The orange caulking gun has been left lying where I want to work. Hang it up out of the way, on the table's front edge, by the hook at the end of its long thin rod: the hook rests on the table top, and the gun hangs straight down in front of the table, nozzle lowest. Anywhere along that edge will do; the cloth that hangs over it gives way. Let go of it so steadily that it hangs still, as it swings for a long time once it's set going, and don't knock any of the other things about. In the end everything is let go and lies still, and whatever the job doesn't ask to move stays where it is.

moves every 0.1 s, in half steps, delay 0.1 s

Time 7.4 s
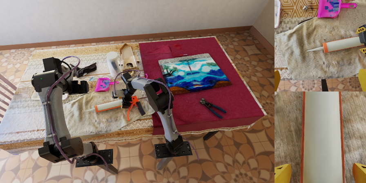C555 R463722375445582485476501597072 L417653355497588547600499508093

R502522500
R502516500
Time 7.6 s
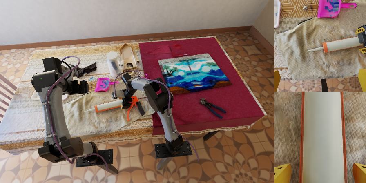C555 R463723375445582485476501597072 L417653355497588547600499508093

R502514500
R502514498
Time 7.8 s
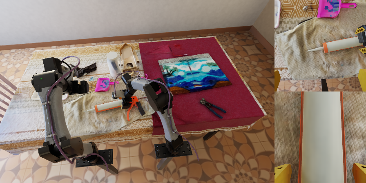C555 R463724375445582485476501597072 L417653355497588547600499508093

R502512498
R502506500
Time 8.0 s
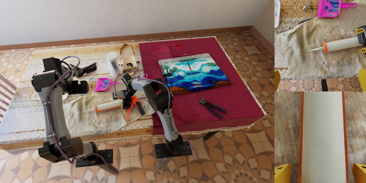C555 R464725375445582485476501597072 L417653355497588547600499508093

hold
hold
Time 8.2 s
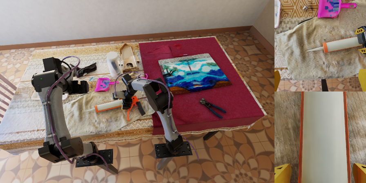C555 R464725375445582486476501597072 L417653355497588547600499508093

hold
hold
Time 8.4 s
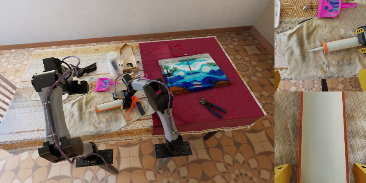C555 R463725375444582486476500597072 L417653355497588547600499508093

hold
R502502500498500498460
